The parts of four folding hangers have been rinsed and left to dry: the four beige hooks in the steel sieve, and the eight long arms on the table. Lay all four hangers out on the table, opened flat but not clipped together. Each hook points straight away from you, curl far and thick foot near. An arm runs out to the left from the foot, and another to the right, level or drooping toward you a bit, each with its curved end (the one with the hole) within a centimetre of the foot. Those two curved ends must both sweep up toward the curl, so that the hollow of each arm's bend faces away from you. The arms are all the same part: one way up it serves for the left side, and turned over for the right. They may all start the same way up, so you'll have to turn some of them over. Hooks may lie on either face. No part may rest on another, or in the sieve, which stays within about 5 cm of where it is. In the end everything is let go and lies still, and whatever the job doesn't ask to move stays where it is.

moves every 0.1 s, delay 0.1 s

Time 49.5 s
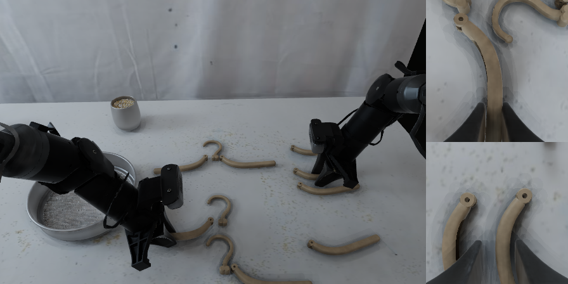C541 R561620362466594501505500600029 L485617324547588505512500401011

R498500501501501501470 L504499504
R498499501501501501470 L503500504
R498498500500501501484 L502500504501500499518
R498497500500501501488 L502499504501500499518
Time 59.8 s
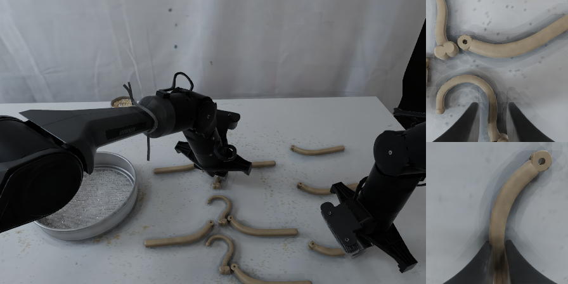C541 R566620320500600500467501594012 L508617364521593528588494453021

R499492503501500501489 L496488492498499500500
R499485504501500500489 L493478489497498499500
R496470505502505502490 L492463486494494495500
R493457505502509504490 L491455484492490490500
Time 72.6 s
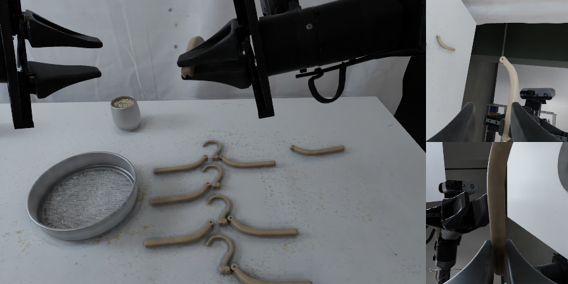C541 R494531325403523507523597497011 L470532332582524553518403515028

R474456472482497518490 L517465471492503478500
R477471483491498511490 L519481480495505487500
R480479490496499507490 L519490486497506493500
R487485494500500504490 L513496492499504497500
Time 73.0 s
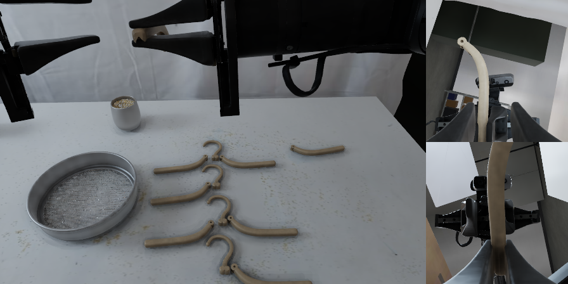C541 R485521317400508502508597477011 L475521324586508550496403523028

R491488496501499503490 L508498495
R495490497502499503490 L504498497
R496490497502499503490 L501499498
R497491498502499503490 L500499498
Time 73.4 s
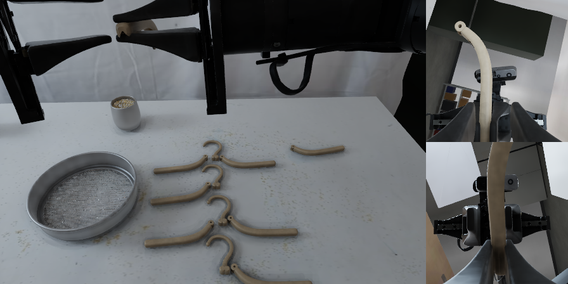C541 R483520316400507502506597476011 L478520322588507547495403524028

R498491498502499503490 L500499498
R498491498502499502490 L501499498
R498491497502499502490 L500499498
R498493497 L500499498
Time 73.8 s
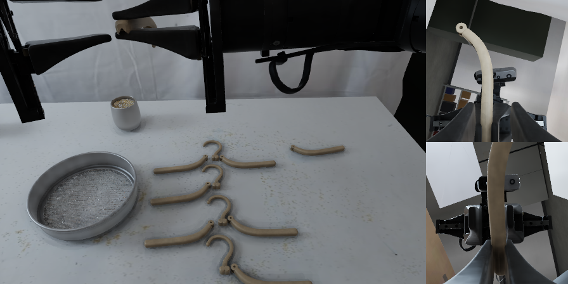C541 R483519317400506502506597476011 L478520323588507548495403524028

R499496498
R499497499
R500498499
hold
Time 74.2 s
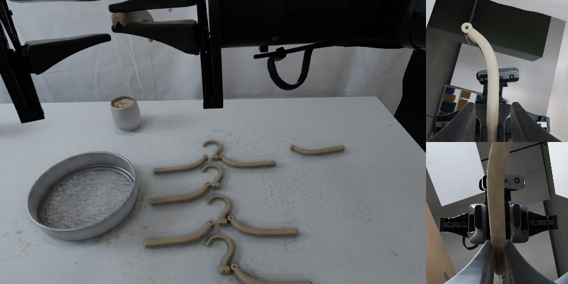C541 R483518316400505502504597477011 L478520322588507548495403524028

hold
hold
L502501501500500499500
L503501502501499498500
L508502506503499499500
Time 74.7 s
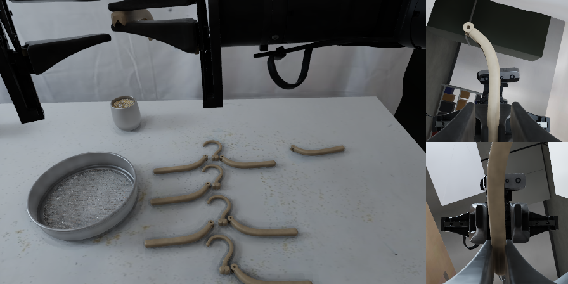C541 R483518316400505502504597477011 L478520322588506548494403524028

L512503510504499500500
L515500513504499500500
L516499515503498500500
L512498513
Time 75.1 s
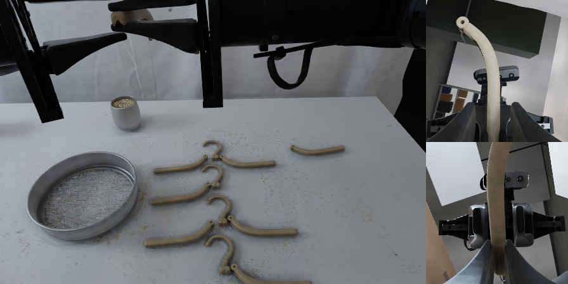C541 R483518316400505502504597477011 L482520323588504547493403521028

L508498511
L504499509501499501472
L502500507501499501472
L501500506501499501486
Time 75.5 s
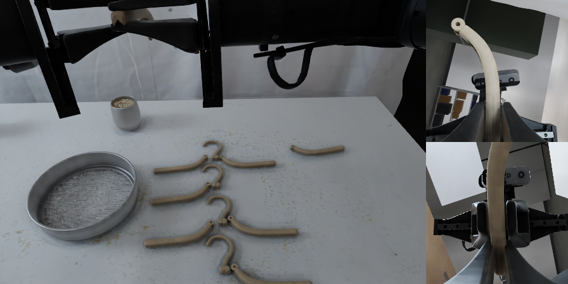C541 R483517316400505502504597477011 L485520325588503548492402520013

L501499506501499501490
L501499506501499501490
L501499506501499501490
R500501499500500500519 L500499505
R499501498500500500519 L500499504
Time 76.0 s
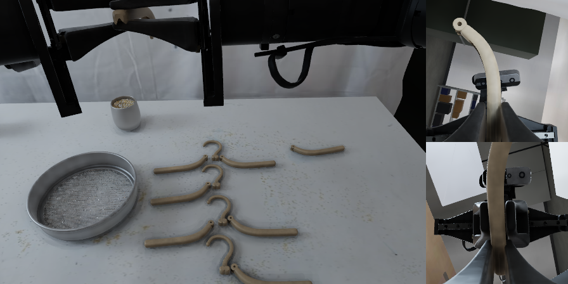C541 R483517317400505502504597478012 L485520325588503548492402520011

R499501498500499500515 L500499502
hold
R505499499 L499502496
R510499497 L497501494500502500490
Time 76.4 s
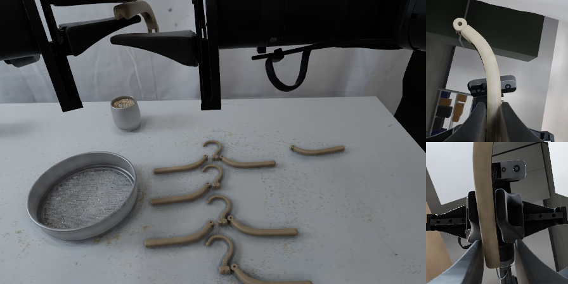C541 R482518316400505501505597477028 L485519327587503549492402519011

R518501497501500499500 L491503490
R525502498 L485506485499502501490
R522507506505500496500 L484509484500502503490
R517511513509500495500 L486510484501502505490
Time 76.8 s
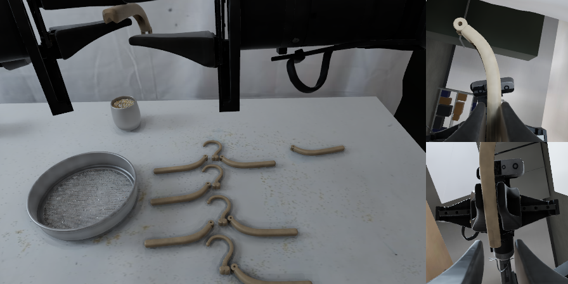C541 R487518315400505501505597477028 L482520325587503549493402519011

R512519525516501491500 L494521491503503509490
R510525535521502488500 L501531497504503513490
R514537549528502483500 L507546499508505520490
R519546557533502479500 L511558501511507526490
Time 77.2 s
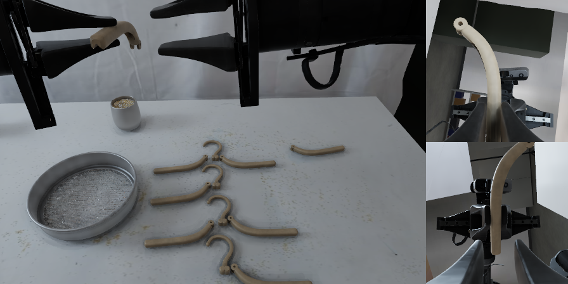C541 R491523322401514502514599495028 L480525323588510547504401514011

R528555564537500475500 L512569499515510531490
R534559566538498472500 L512575497518513535490
R542562567538495470500 L511578492520517536490
R548564565537492469500 L509579489521520537490
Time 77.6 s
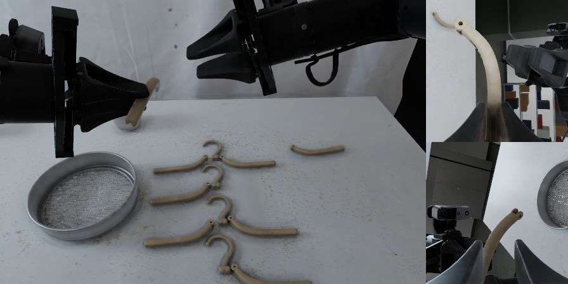C541 R499540340407536510537587533028 L484545323586532540537407495011

R555565562535489468500 L506578485522525536490
R561566559533487467500 L503576482523527535490
R567566554531484467500 L501573479524531534490
R572566550528482466500 L499571477524534533490
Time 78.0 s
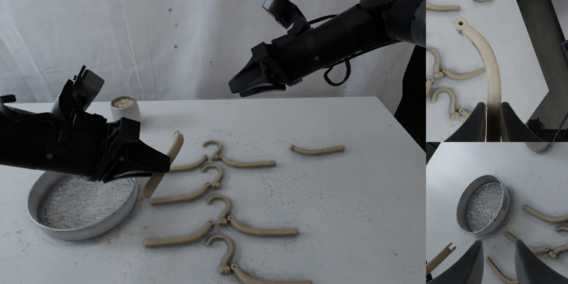C541 R516561359422560517554551567028 L488569319578557527563433459011

R577565545525480466500 L496567475524537532490
R581564541523479465500 L494565474524539531490
R584562535519477466500 L492559474523540527490
R585560531516476467500 L490554475521540525490
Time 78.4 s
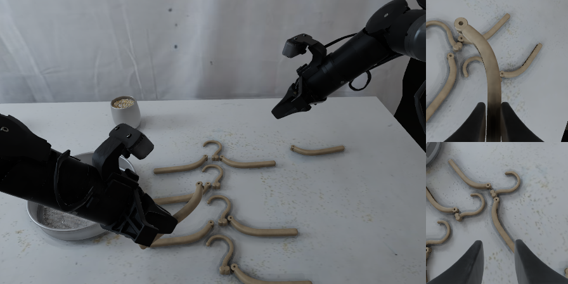C541 R539582373443580520546511588028 L488589311564576515553471420011

R578552523511478471500 L490546477517535520490
R569546517508480475500 L491540479513530517490
R548537511505485482500 L493533483508521512490
R531531507503488488500 L494528485504514508490
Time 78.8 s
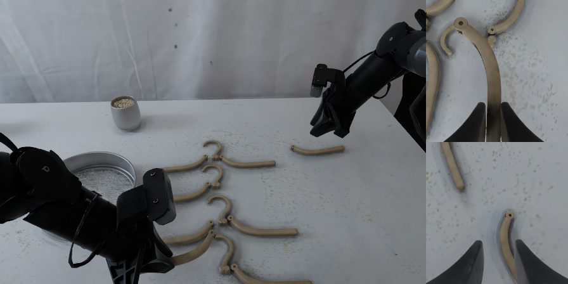C541 R562599380463591519522488597028 L487602304551586508521497402011

R513525504502492494500 L495522488501507505490
R503520504501495497500 L495517489499503504490
R500514504 L496511492498500502490
R499511504 L496508493497499501490
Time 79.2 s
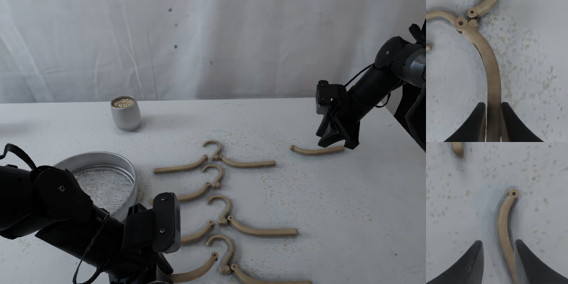C541 R566606381467593516511487599028 L487608302547588506510501401011

R501508503 L496506494497499501490
R501506503 L496505495
R502505502 L496505495
R502505502 L496504495
